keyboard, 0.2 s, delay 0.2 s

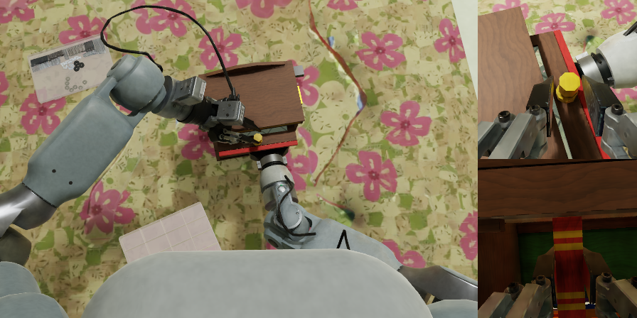R 54 1039 384, -17 26 95, -98 0 -17, 21. L 37 928 297, 74 66 -11, -14 -1 -99, 25. Camera 1200, 0 97 26, 100 0 0

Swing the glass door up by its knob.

R> z15 L> x1
